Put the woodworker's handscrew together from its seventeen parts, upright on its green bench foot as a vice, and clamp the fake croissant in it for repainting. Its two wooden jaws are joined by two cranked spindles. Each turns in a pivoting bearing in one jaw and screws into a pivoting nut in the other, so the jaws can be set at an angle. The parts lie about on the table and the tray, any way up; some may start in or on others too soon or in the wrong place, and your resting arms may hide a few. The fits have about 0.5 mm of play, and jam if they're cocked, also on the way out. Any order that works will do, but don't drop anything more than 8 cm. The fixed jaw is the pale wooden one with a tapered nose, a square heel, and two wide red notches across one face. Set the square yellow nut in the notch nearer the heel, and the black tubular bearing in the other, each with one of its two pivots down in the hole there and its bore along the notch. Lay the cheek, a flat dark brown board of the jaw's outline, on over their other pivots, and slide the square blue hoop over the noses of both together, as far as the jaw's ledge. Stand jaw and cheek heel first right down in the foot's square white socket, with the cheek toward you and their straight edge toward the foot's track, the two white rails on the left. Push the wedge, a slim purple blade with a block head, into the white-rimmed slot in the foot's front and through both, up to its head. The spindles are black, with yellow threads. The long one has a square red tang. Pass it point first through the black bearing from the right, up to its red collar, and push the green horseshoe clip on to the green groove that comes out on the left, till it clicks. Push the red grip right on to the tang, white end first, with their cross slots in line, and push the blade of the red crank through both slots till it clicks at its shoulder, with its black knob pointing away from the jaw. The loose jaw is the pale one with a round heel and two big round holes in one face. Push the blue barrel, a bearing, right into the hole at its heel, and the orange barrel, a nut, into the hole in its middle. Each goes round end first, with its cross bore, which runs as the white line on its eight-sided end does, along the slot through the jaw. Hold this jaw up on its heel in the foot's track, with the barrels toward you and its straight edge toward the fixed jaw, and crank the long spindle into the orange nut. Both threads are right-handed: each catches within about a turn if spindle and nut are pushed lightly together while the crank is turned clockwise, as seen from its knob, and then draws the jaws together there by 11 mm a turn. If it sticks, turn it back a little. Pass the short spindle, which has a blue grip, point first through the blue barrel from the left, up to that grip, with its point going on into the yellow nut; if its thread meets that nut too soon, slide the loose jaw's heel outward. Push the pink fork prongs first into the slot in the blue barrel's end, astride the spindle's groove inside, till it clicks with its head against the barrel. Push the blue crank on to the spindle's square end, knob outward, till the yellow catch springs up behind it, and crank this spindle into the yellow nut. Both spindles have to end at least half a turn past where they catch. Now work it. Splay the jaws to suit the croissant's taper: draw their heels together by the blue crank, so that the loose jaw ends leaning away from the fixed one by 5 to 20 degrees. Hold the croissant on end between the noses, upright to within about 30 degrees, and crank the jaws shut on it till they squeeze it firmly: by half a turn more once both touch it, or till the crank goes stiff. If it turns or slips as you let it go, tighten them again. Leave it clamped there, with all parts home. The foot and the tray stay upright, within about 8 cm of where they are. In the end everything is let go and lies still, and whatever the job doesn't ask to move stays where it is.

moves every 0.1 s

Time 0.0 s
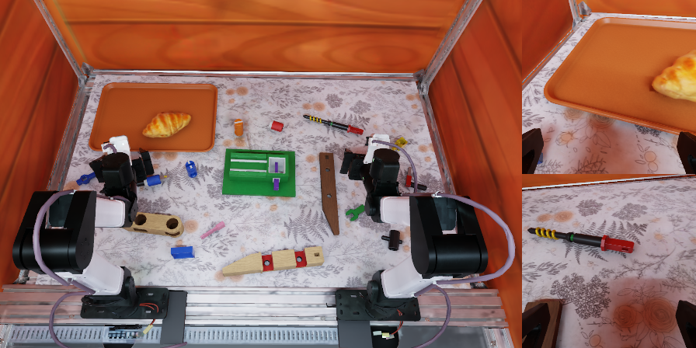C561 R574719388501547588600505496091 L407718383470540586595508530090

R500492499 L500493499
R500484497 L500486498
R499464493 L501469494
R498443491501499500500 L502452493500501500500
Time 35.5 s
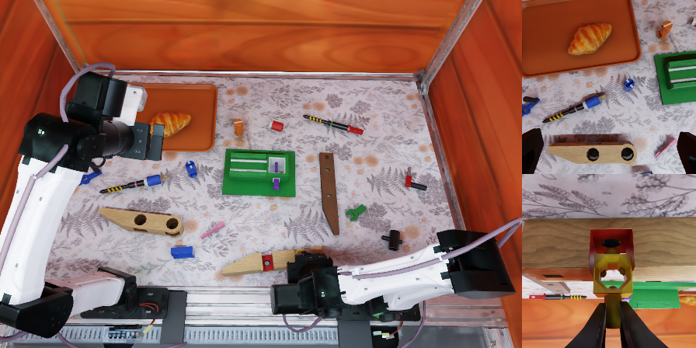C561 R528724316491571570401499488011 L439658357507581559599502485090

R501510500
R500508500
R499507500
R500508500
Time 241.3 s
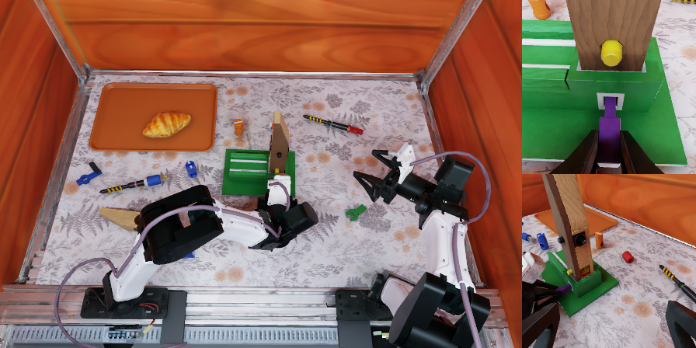C561 R562687360428525565567501574077 L514731364502548588600499498014

L500490515501497498490
L500490515501497498490
L501489516501497499490
L500490517502498499490
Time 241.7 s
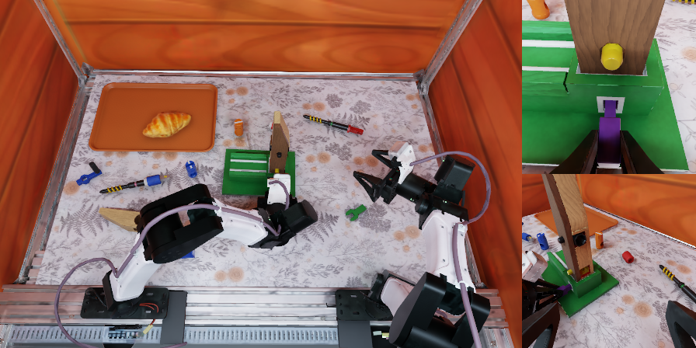C561 R562687360428525565567501574077 L514731364502548587600499498014

L500490519503499499490
L500490518503497498490
L501491517504496498490
L501490519503496498490
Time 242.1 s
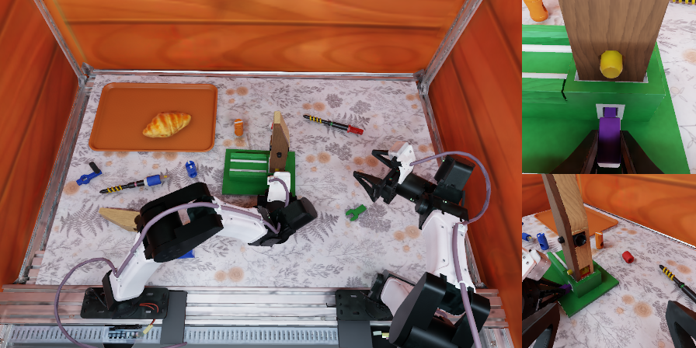C561 R562687360428525565567501574077 L514731366502549587600499498014

L501490520503496498490
L500500500500500500490
hold
hold
hold
hold
L500499500500500501490
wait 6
L500498503
L501496506501499500490
L501496506
L501495509502498499490
L502494511504496498490
L502494512504496498490
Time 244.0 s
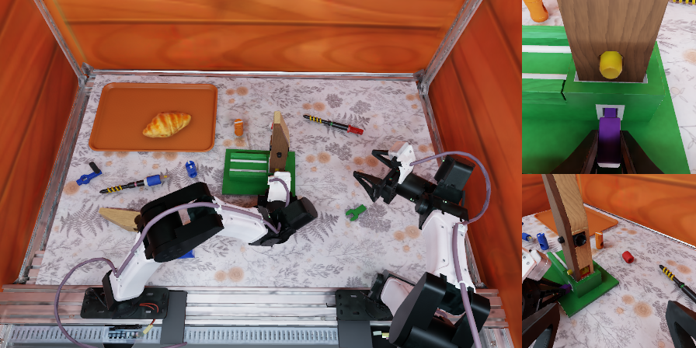C561 R562687360428525565567501574077 L514731366502548588600500498014

L501493513505495498490
L500492514504498497490
L499491516502501497490
L501491517501498497490
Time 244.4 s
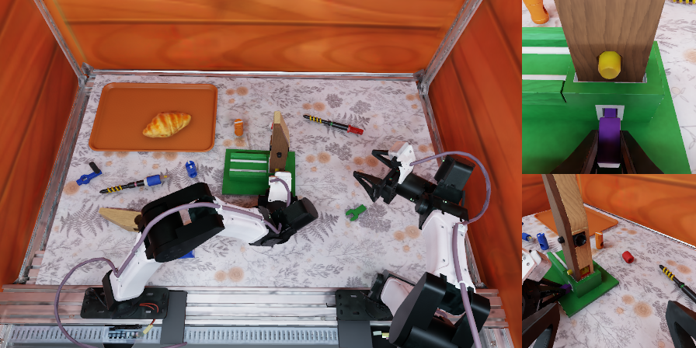C561 R562687360428525565567501574077 L514731366501548588600501498014

L502490517499495496490
L502490518500496496490
L501491517501496496490
L500492513503498496490
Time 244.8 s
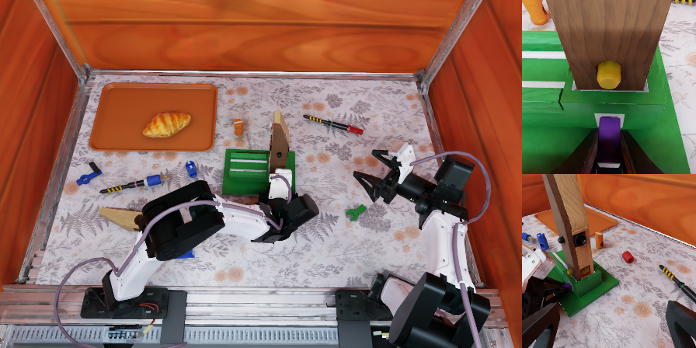C561 R562687360428525565567501574077 L514731367500549587600501499014

L500492513503499496490
L500492513503499496490
L500492513503499496490
L500492513503498496490
L500492513503498495490
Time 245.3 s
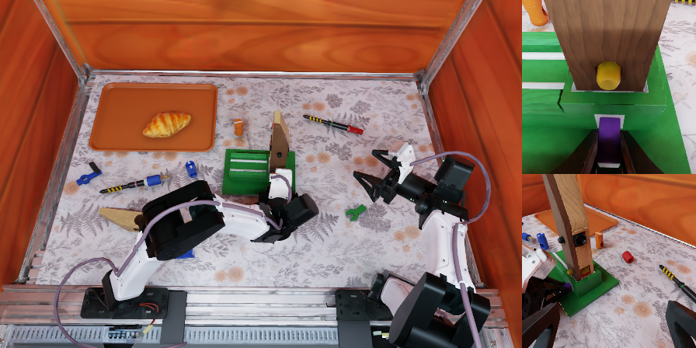C561 R562687360428525565567501574077 L514731368500549587600502499014

L500492513503498495490
L500492513503498495490
L500492513503498495490
L500492513503498495490
L500492512503498495490
L500492513503498495490
L500494509502499496490
L500498503501500499490
L500500500500500500490
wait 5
L500500501500500500528
L500500501500500500528
L500501500500500500521
L498504498
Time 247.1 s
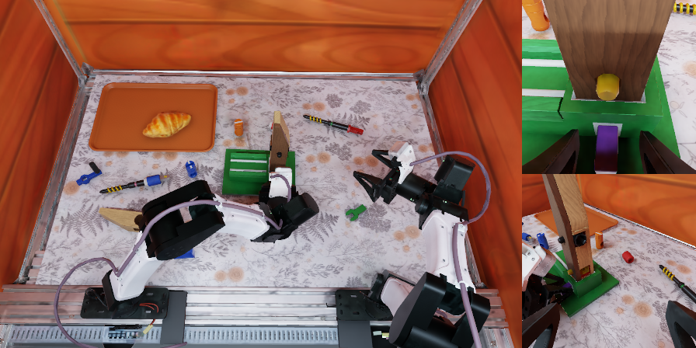C561 R562687360428525565567501574077 L514729369501547589600499500040

L498505497497501502500
L498505497497501503500
L498505497497501502500
L498505497497501503500
L499504498498501502500
L499504498
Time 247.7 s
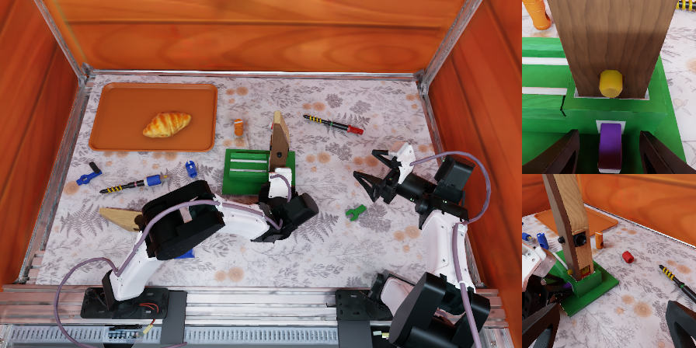C561 R562687360428525565567501574077 L514730368500547588600501500040

L500503498
L501502499
L500502499
hold
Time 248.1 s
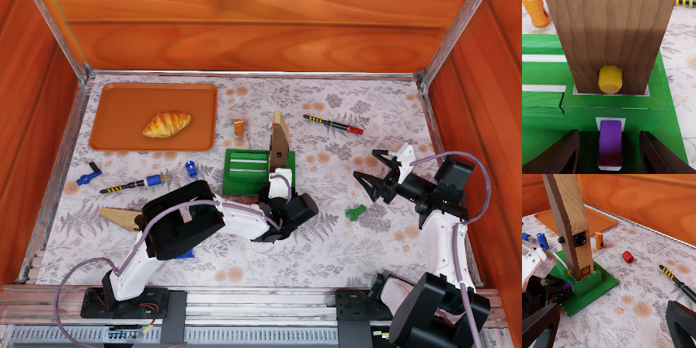C561 R562687360428525565567501574077 L514730368500548588600501499040

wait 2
L500498495
L500495490
L497489480498500500500
L493483471497499500500
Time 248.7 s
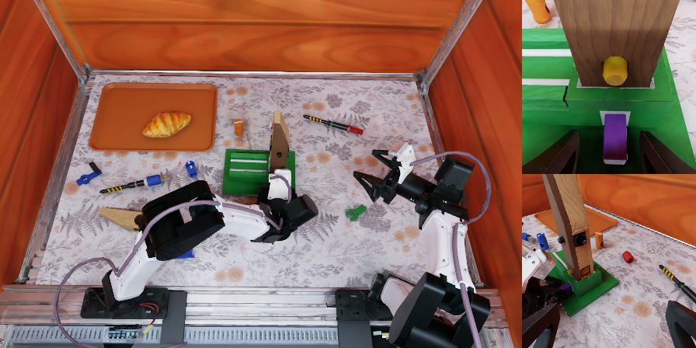C561 R562687360428525565567501574077 L513731367499549587600503499040

L484478465492499498540
L475477464487499497540
L462484467480498498529
L456492469476497500509
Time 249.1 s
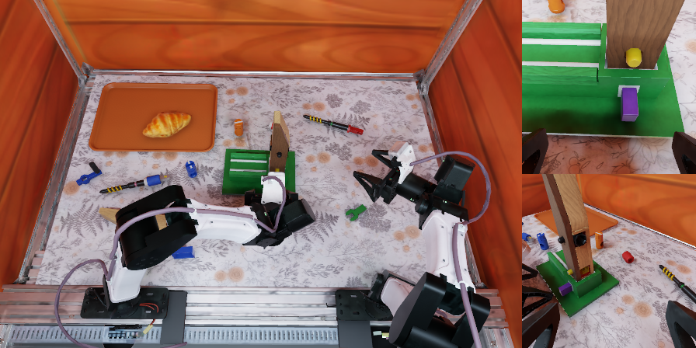C561 R562687360428525565567501574077 L508723357502560580600499498086

L465500476480498501505
L461503476479497502500
L457503474476498502500
L464502477481498502500
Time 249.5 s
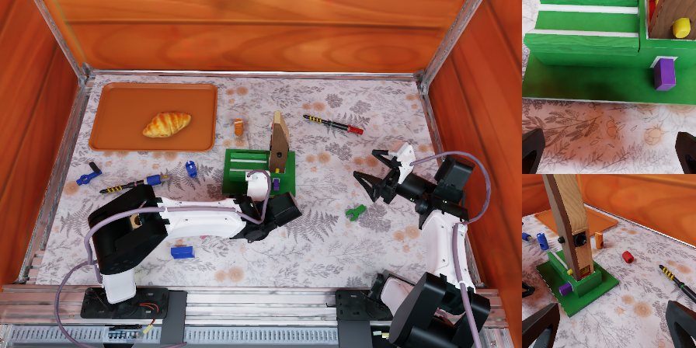C561 R562687360428525565567501574077 L499722351500575567600500500088

L463497475480498500500
L462499472477498500500
L466501476481499501500
L463499475479498501500
